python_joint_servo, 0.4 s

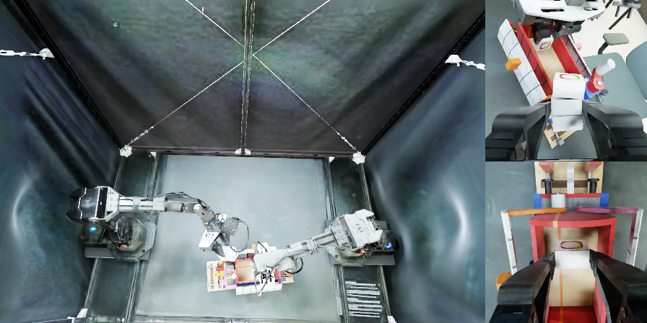R joints 17 16 0 2 85 -170, -123 -100 131, 4 -21 -98, -99 -13 -1, 35. L joints 8 -4 24 -49 52 47, -74 57 204, -55 -46 -69, -83 36 42, 35. Camera -229 15 1235, 45 -1 -89, 2 -100 2
right.servo_j([0.300, 0.288, 0.003, 0.029, 1.485, -2.967])
right.gripper.move(0.035)
left.servo_j([0.137, -0.074, 0.416, -0.863, 0.910, 0.817])
left.gripper.move(0.035)

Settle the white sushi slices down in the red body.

right.servo_j([0.306, 0.309, 0.020, 0.025, 1.460, -2.969])
right.gripper.move(0.000)
left.servo_j([0.137, -0.075, 0.412, -0.865, 0.911, 0.818])
left.gripper.move(0.000)
